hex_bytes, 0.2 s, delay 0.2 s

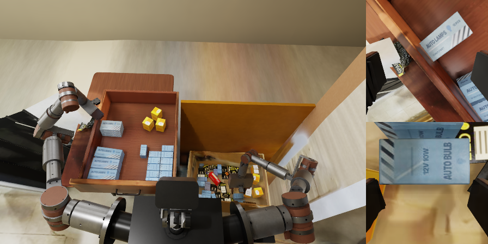R 390 1458 407, 0 91 -41, -100 0 -1, 72. L -413 895 636, 2 95 30, 75 18 -64, 72. Camera 1121, 2 84 54, 100 -2 0

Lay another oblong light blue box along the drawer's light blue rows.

85F80482980080080001080080080080080080002E
